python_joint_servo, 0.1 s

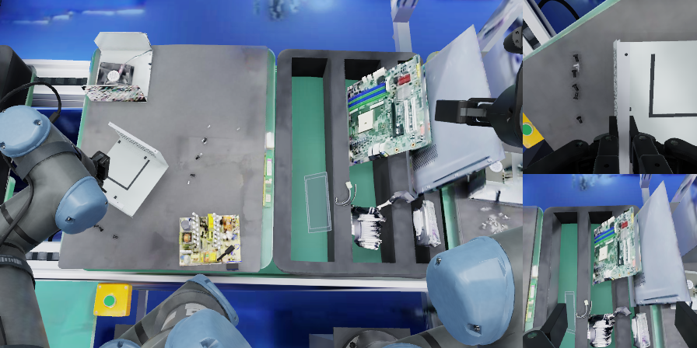R joints -73 -54 -111 -77 81 16, 374 -295 444, 48 -1 -87, -3 -100 0, 88. L joints -50 -77 -135 -58 90 -19, 342 346 124, 0 0 -100, 86 -51 0, 9. Camera 90 2 992, 32 1 -95, 1 -100 0
right.servo_j([-1.270, -0.945, -1.934, -1.350, 1.418, 0.274])
right.gripper.move(0.088)
left.servo_j([-0.864, -1.344, -2.358, -1.011, 1.571, -0.335])
left.gripper.move(0.009)

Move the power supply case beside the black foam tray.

left.servo_j([-0.880, -1.355, -2.348, -1.010, 1.571, -0.348])
left.gripper.move(0.000)
